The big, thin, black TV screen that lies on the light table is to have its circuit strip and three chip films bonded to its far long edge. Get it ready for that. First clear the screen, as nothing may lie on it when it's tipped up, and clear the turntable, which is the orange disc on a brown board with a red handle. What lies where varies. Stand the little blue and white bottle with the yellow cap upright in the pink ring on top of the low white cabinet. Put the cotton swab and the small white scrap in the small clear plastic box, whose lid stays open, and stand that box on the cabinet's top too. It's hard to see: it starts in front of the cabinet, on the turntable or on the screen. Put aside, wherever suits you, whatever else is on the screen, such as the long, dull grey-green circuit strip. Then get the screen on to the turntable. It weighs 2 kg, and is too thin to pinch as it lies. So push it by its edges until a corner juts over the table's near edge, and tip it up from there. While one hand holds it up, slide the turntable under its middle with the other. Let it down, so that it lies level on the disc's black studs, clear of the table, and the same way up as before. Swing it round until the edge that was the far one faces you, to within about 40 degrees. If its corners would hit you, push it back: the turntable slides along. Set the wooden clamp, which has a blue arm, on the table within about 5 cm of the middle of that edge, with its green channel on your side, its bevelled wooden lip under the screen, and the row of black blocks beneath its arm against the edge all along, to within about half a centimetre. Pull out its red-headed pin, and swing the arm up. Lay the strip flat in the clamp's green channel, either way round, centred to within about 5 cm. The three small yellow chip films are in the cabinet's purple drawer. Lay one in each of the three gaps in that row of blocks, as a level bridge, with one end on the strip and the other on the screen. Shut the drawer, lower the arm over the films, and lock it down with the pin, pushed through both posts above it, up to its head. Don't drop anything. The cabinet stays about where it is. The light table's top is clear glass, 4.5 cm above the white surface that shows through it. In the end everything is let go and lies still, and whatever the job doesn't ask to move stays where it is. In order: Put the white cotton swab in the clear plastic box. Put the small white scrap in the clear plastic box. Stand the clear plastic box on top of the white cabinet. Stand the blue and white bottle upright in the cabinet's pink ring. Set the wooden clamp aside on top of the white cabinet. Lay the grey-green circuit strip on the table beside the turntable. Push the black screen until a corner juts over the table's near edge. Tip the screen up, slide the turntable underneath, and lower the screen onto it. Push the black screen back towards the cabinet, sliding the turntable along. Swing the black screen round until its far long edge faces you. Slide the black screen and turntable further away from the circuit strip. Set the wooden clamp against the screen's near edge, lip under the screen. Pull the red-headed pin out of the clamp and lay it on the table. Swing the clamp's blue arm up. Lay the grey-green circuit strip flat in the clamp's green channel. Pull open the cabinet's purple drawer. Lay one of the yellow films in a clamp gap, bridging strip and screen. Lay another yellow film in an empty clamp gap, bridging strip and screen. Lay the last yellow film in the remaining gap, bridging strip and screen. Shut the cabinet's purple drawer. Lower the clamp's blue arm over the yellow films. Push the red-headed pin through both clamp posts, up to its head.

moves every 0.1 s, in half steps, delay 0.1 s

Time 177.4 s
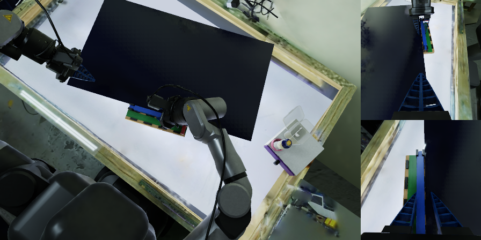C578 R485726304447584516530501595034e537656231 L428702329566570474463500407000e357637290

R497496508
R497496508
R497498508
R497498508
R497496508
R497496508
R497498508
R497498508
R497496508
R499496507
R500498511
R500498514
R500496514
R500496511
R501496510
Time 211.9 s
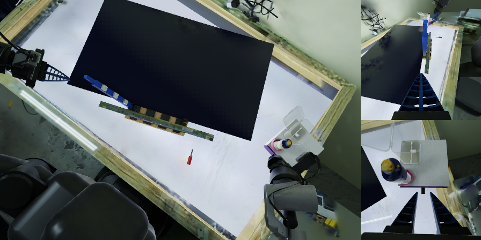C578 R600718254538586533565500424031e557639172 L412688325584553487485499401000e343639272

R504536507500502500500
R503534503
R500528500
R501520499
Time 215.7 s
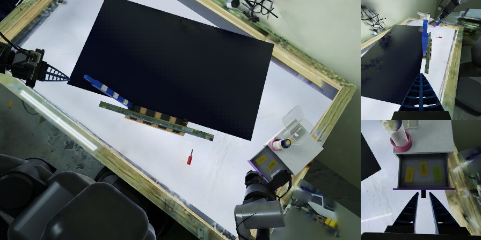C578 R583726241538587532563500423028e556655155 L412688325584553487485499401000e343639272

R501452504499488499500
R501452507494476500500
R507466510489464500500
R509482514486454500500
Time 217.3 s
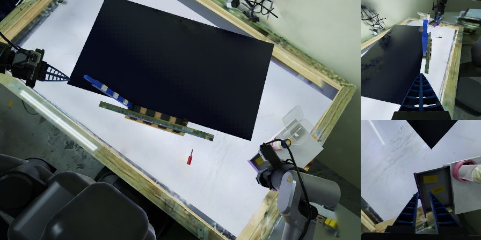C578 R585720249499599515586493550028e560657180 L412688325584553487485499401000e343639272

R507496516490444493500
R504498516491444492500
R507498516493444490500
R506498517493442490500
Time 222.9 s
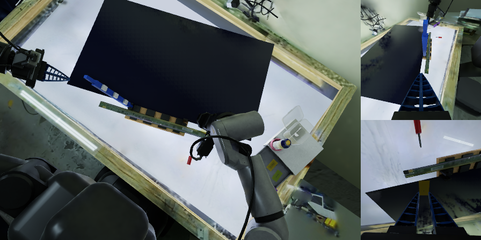C578 R529712294490597522410482540022e547637213 L412688325584553487485499401000e343639272

R391494550504482504490
R388500542503488503490
R387504537501492501490
R386506533
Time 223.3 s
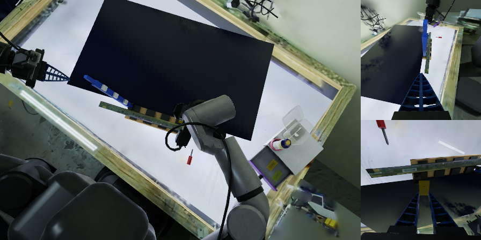C578 R507713302485596522407479531022e539638224 L412688325584553487485499401000e343639272

R386508530
R384510529
R387510529
R401516526
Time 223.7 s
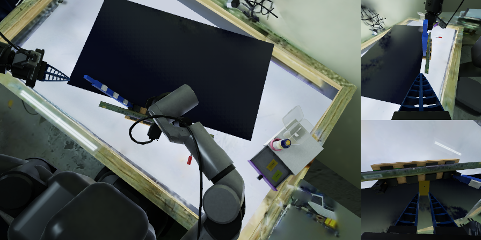C578 R484715308484596522407478530022e527638234 L412688325584553487485499401000e343639272

R412520523
R451532513
R483538506e494530511
R504526501e506524503
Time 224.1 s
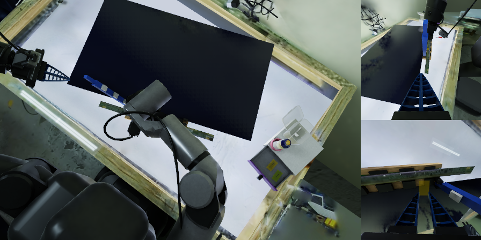C578 R470721312485596523407479528022e516641241 L412688325584553487485499401000e343639272

R496508499
R496498501
hold
hold
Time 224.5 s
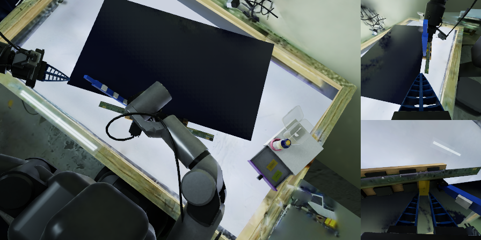C578 R470723312485596522407479529022e517644241 L412688325584553487485499401000e343639272

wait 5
R500504500
R501510501
R501510501
R501510501
R500512503
R501512501
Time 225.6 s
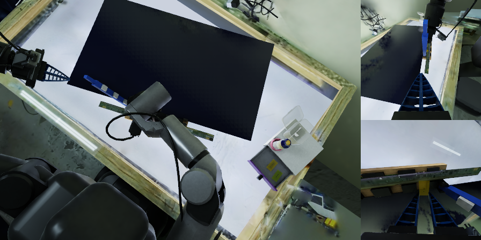C578 R470724312485596523407478529022e517644242 L412688325584553487485499401000e343639272

R504508499
R508506497
R507504499501500499514
R506502500501500499507
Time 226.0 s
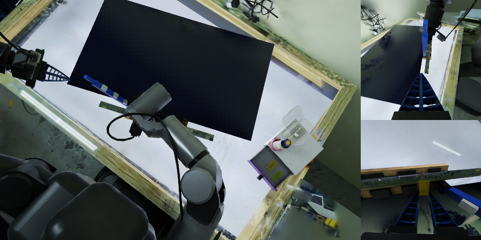C578 R470726312485596523407479529023e517645242 L412688325584553487485499401000e343639272

hold
hold
hold
hold
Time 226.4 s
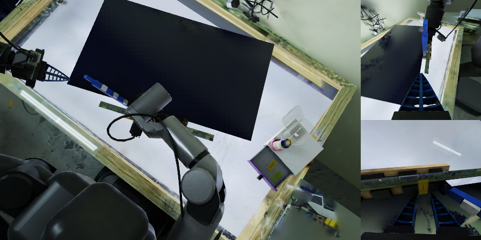C578 R470726312485596523407479529029e517645242 L412688325584553487485499401000e343639272

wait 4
R501484501
R501466501
R503438503
R504422504
R542444488500506500500
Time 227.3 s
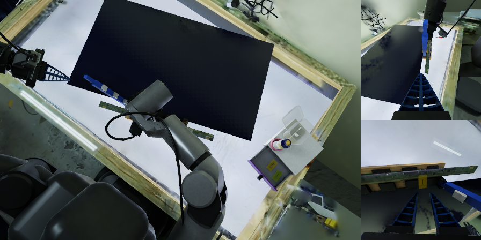C578 R471718312486596522406479528029e519641240 L412688325584553487485499401000e343639272

R579474468499510499500
R603494456497512497500
R603502453496510496500
R603504453496512496500
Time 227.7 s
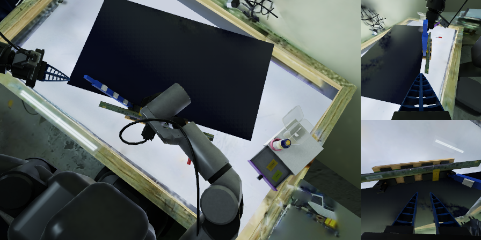C578 R487712306488597523408481534029e528636233 L412688325584553487485499401000e343639272

R604504451496512496500e563502445
R604504451496512496500e561504442
R602504451497510497500
R602502451497510497500
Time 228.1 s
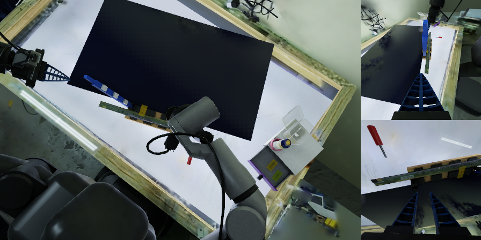C578 R508712297493597522410485541029e540636222 L412688325584553487485499401000e343639272

R604504451496512496500
R603508453496512496500
R603510453497512497500
R603512450497512497500
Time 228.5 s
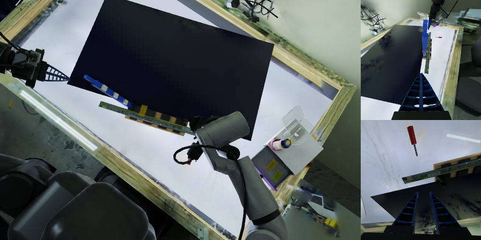C578 R529712287498598520413488548029e549636210 L412688325584553487485499401000e343639272

R603514450496514496500e521496448
R603516450496514496500e515496453
R604510454499512496500
R604510454497512497500
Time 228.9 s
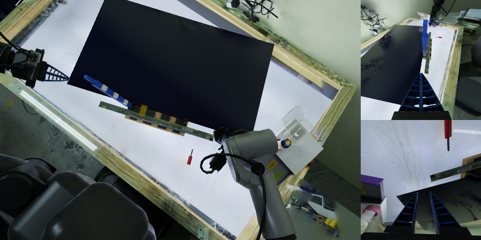C578 R550715278502598519417492555029e553636199 L412688325584553487485499401000e343639272

R604514451496514496500
R603514450496514496500
R603512450497512497500
R603514450497514497500
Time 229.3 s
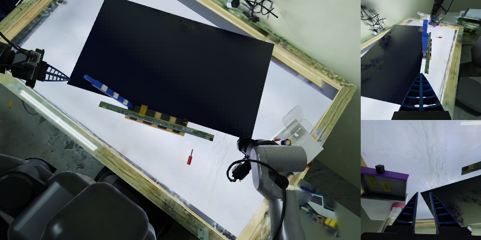C578 R571716269507598517421495561029e556637192 L412688325584553487485499401000e343639272

R603514450496514499500
R596514454496512499500
R590512457497512497500
R566512464497510497500
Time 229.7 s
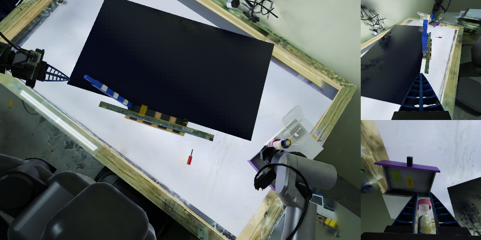C578 R592718260510598514426498567029e557640190 L412688325584553487485499401000e343639272

R548510474499508499500
R521506487
R504504496
hold
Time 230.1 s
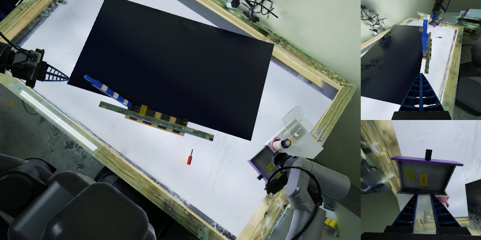C578 R600719256512598513429500570029e557642190 L412688325584553487485499401000e343639272

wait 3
R499516501
R500528503
R503536503497500500500
R504540501
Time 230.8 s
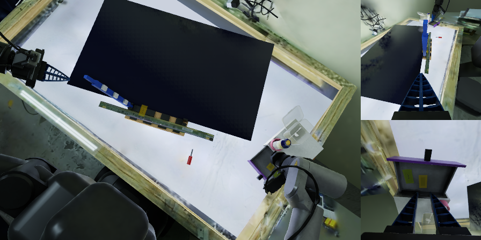C578 R600723256512598513429499570029e557643190 L412688325584553487485499401000e343639272

R501536501
R501528496
R501520499
R500516500
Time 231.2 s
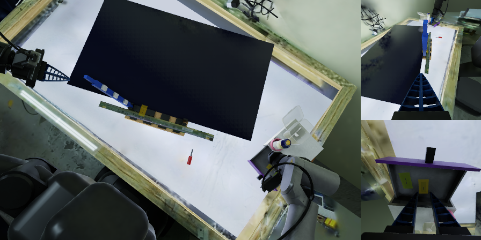C578 R600729256512598512429500570029e558646192 L412688325584553487485499401000e343639272

R500508500
R501504499
R500504497500500500470
R500504497500500500470
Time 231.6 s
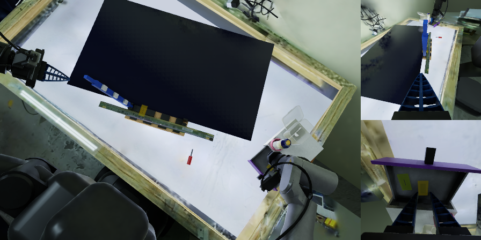C578 R601730257512598513429500570026e558646192 L412688325584553487485499401000e343639272

R500504497499500501478
R500504497499500501478
R500504497499500501478
R499504496
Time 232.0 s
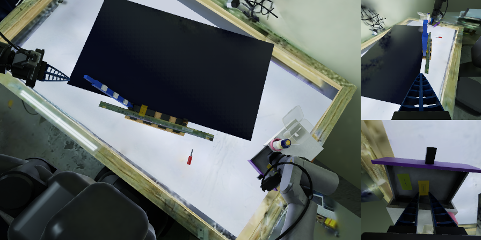C578 R601730257512598513429500570022e558646192 L412688325584553487485499401000e343639272

R499504496
R499504496
R499504496
R499504496
R499504499
R499504499
R500504497
R500504497
R499504499
R497504497
R499504496
R500504497
R499478496
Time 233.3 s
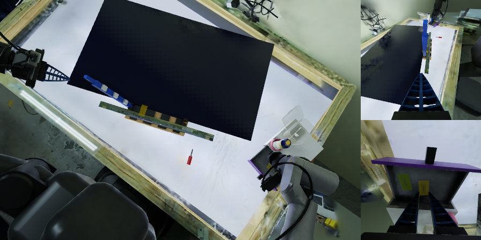C578 R601730257512598513429499570022e558646192 L412688325584553487485499401000e343639272

R497452494
R487424507503498500490
R476412519504496499490
R444438540506490500490
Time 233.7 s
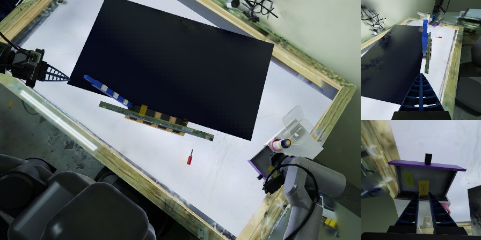C578 R598721255511599511428500570022e557643191 L412688325584553487485499401000e343639272

R418468554507486504490
R403486558506484506490
R401486563506484506490
R398486563506482506490
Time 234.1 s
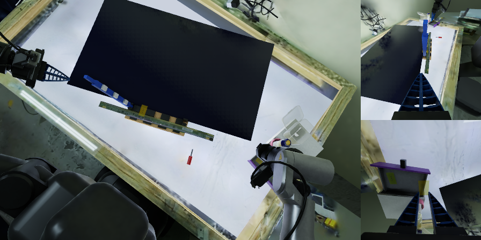C578 R582716265506599515423495564022e556639192 L412688325584553487485499401000e343639272

R400486561506482506490
R400488561506482506490e483480537
R400488564506484506490e480480543
R403488558504484504490
